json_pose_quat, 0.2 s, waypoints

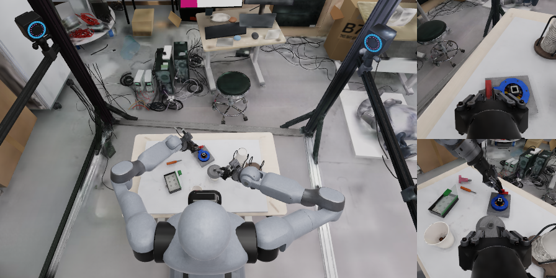R 455 -72 153, 48 47 -74, 70 -71 1, 28. L 667 53 60, 38 -46 -80, -84 -54 -9, 21. Camera -157 -11 1459, 54 0 -84, -1 -100 0
{"right": {"position": [0.455, -0.072, 0.153], "rotation": [0.134, -0.863, -0.356, -0.333], "gripper": 0.028}, "left": {"position": [0.667, 0.053, 0.060], "rotation": [0.112, 0.828, -0.465, 0.294], "gripper": 0.021}}

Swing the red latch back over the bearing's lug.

{"left": {"position": [0.667, 0.055, 0.058], "gripper": 0.008}}
